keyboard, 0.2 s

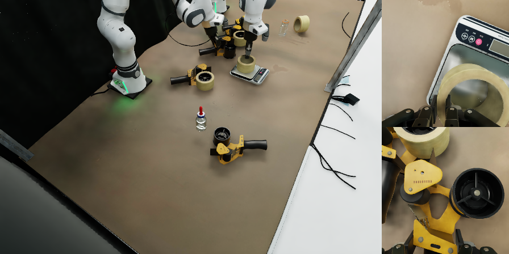R 116 806 1267, 28 95 13, 40 1 -91, 59. L 286 781 1106, 0 100 0, -21 0 -98, 16. Camera 867, -5 80 60, 100 6 0

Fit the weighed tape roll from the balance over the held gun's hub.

R> d1 i1 l2 x40 L> r9 w1 x15
